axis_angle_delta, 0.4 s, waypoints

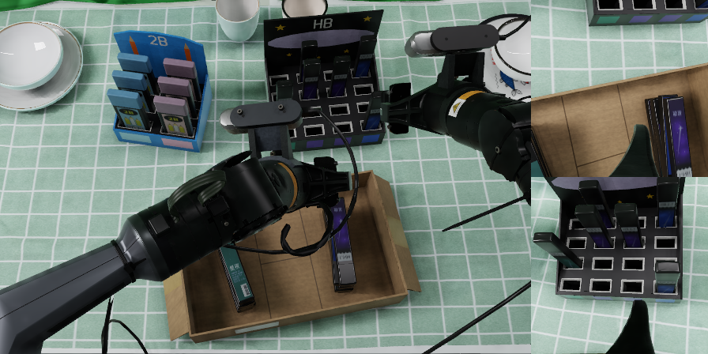R 387 -176 212, 60 23 -76, 19 -97 -14, 65. L 281 -31 192, 42 -26 -87, -3 -96 27, 59. Camera 4 -2 851, 39 2 -92, 1 -100 -1

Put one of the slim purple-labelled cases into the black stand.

right position: 0.0 0.0 0.0; gripper: 6.5
left position: -6.4 -6.7 -1.5; rotation: -0.11 0.91 0.39 2.8; gripper: 6.5
